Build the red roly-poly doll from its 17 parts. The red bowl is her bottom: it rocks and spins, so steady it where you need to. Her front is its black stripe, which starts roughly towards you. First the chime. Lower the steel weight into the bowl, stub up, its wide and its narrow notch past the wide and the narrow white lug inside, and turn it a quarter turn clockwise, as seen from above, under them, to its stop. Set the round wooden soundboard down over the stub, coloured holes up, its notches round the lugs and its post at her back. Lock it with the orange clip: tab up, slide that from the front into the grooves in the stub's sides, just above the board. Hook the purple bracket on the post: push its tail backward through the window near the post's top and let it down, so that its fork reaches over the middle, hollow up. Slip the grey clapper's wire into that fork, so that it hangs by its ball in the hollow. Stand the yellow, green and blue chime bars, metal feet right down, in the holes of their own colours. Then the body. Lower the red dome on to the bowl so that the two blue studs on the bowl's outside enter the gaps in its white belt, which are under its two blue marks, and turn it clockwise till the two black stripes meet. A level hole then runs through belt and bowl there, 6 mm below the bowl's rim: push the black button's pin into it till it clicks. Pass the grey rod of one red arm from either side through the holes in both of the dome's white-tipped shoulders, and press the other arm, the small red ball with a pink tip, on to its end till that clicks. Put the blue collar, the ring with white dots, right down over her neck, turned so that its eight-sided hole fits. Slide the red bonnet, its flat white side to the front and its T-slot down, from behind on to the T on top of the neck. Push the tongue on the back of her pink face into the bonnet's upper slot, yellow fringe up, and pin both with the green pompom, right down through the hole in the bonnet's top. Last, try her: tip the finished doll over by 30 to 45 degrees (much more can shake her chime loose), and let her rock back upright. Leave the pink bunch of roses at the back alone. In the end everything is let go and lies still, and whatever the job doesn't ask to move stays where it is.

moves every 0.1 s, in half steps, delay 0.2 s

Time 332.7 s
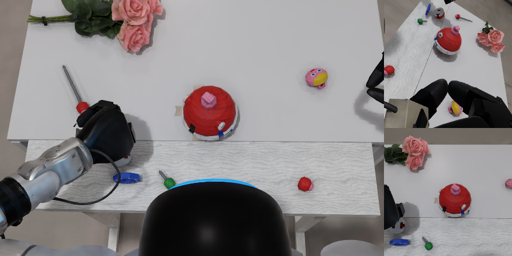C569 R560660328418556511483458589000e581633265 L448684321457579544590533528015e418630267

L580500483500540521490
L554502489501528514490
L546504491501526514490
L542508494500524512490
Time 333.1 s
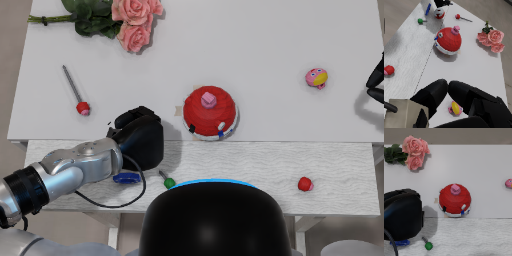C569 R560660328418556511483458589000e581633265 L462683319459575552589544506015e421632272

L549508495500526512490
L531504497501518507490
L525506500501514507490
L522506501502512505490e512518511
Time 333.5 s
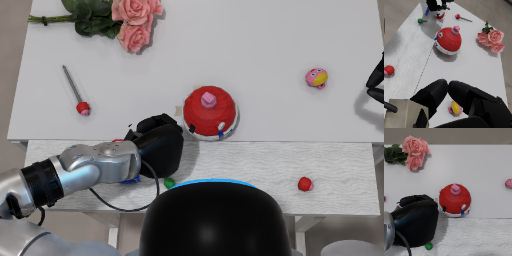C569 R560660328418556511483458589000e581633265 L468685317461573557586551493015e423635277

L524506502502514505490e512518511
L520502505504512505490
L519498506505512503490
L522500505503512502490
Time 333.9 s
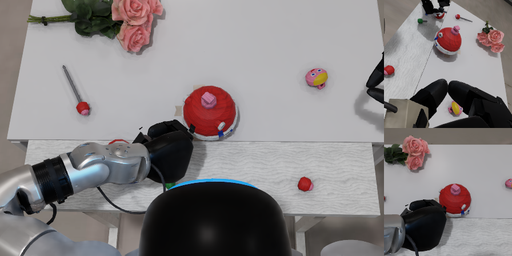C569 R560660328418556511483458589000e581633265 L471687316462572558582555486015e425638279

L520502505503512504490
L517500503502508501490
L511496504
L509494505
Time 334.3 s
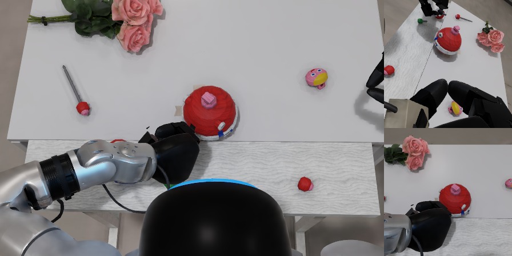C569 R560660328418556511483458589000e581633265 L474688316464570561580557482015e427639281

L509494505
L509494505
L510494503
L507494504
L505496503
L504496500
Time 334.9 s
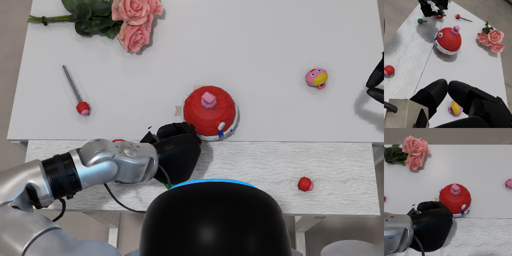C569 R560660328418556511483458589000e581633265 L474688316464570561580558481015e427639281

hold
hold
hold
hold
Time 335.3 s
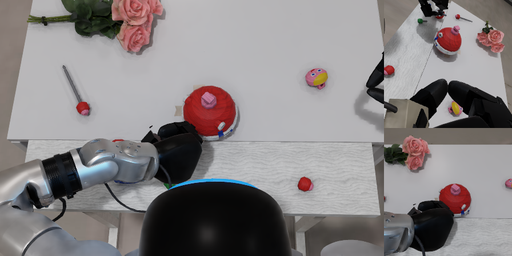C569 R560660328418556511483458589000e581633265 L475688317465570562580557481015e427639281

L504508500501512507490
L508518498499524513490
L512530495498532520490
L510538494497532521490
L511538497495530520490
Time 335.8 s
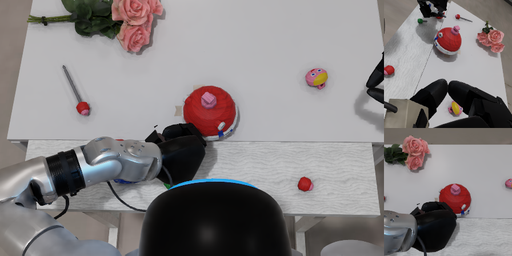C569 R560660328418556511483458589000e581633265 L477689317468568566576560475015e429640283

L507536499496526519490
L504530500497520517490
L501522498499514511490
L500516500500512509490e514488517
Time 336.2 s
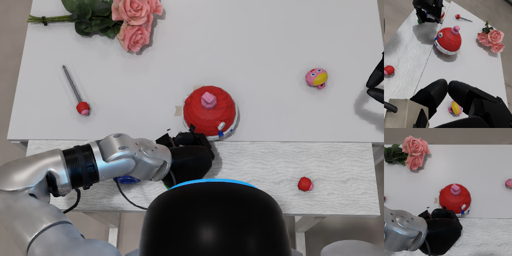C569 R560660328418556511483458589000e581633265 L480694316473566570564566461015e433641287

L501516503498512508490e514484519
L504518505497512510490
L504522500495512509490
L503518504497512510490
